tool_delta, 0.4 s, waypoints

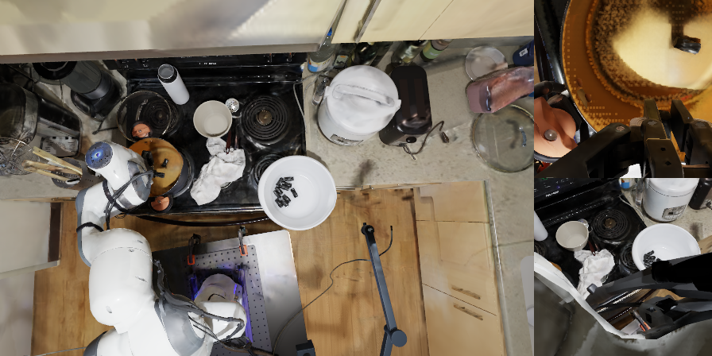R -405 1064 146, 0 100 1, 17 -1 99, 16. Camera 1250, 0 99 12, 100 0 0

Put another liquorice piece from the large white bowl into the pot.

R520500605501500499500
